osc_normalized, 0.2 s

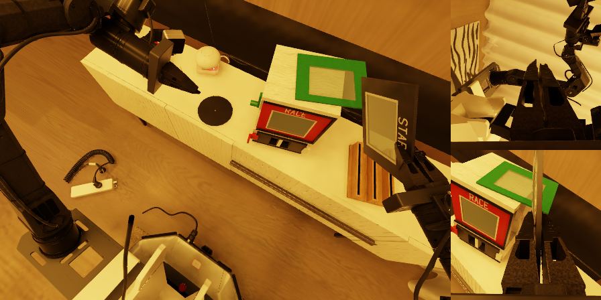R 437 -203 616, 77 62 -12, 63 -73 25, 4. L 372 167 584, 11 -94 -32, 21 -29 93, 0. Camera 183 -33 919, 32 21 -92, 54 -84 0

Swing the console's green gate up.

[0.125, -0.128, -0.029, -0.038, 0.107, -0.096, 1.00, 0.038, -0.004, -0.011, 0.012, -0.133, -0.026, 1.00]
